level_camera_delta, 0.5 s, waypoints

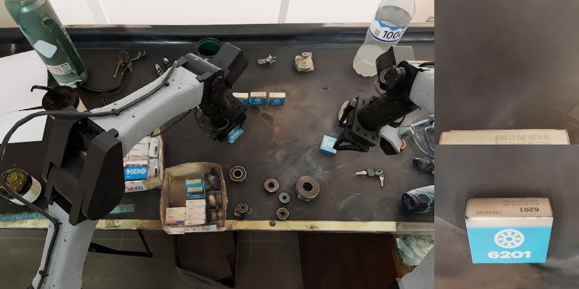R 277 641 383, -32 94 13, -37 0 -93, 64. L 15 643 399, 27 96 11, 73 -28 63, 35. Camera 708, -3 87 49, 100 3 0

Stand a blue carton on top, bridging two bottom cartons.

R500500500500500500501 L507495504544527516495
